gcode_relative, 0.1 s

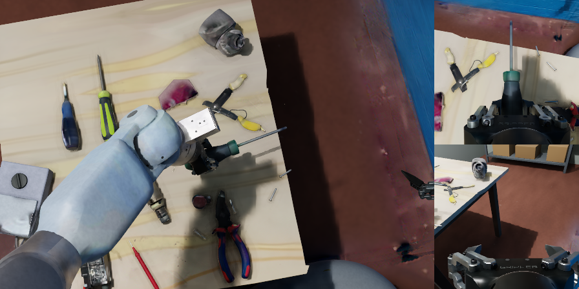R 291 -327 93, 77 23 -60, 25 -97 -4, 103. L 455 65 104, -1 -34 -94, -100 3 0, 36. Camera 207 160 1242, 23 -10 -97, -39 -92 0

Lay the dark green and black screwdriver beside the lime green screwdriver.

T2 G91 G1 X8.3 Y5.2 Z4.1 A0.0 B0.1 C4.2 S0.0
